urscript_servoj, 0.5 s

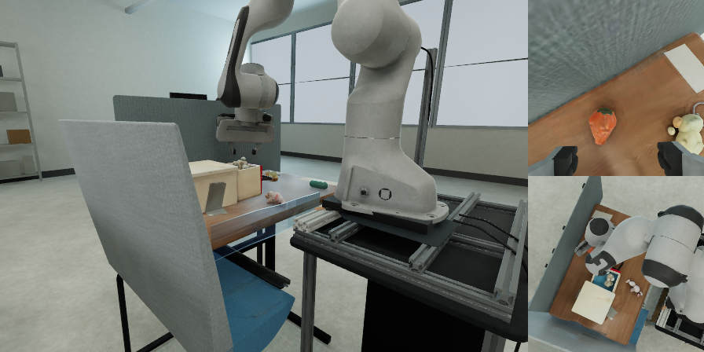R joints 0 20 -4 -146 18 175 50, 474 -60 107, 17 -1 -99, -45 -89 -7, 63. Camera -238 576 229, 68 -70 -22, -72 -70 0
servoj([0.0030, 0.3435, -0.0732, -2.5486, 0.3156, 3.0528, 0.8776])
rq_move(48)

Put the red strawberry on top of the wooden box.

servoj([-0.0615, 0.4273, 0.0302, -2.5003, 0.3126, 3.1503, 0.8506])
rq_move(46)
